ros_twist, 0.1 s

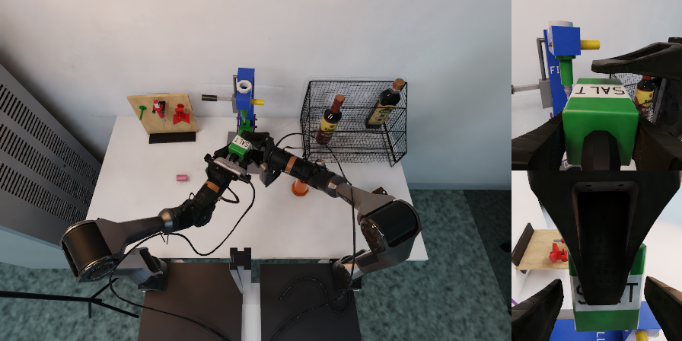R 324 15 289, 47 88 2, -3 -1 100, 80. L 306 31 286, 87 -50 0, -50 -87 -1, 50. Camera -110 0 965, 46 -2 -89, 0 -100 2

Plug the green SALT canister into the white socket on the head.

right_twist: {linear: {x: 0.000, y: 0.000, z: 0.000}, angular: {x: 0.02, y: 0.01, z: -0.01}}
right_gripper: {position: 0.040}
left_twist: {linear: {x: 0.000, y: 0.000, z: 0.000}, angular: {x: 0.00, y: 0.00, z: 0.00}}
left_gripper: {position: 0.036}
